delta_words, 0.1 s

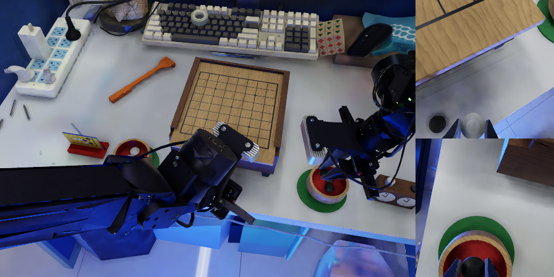R 209 533 307, -41 91 -1, -3 -1 100, 17. L 30 540 283, 42 77 48, 76 0 -65, 18. Camera 605, 0 82 58, 100 0 0

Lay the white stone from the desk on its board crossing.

R close 17 L right 1 up 3 away 1 ccw 1 tipright 1 close 18
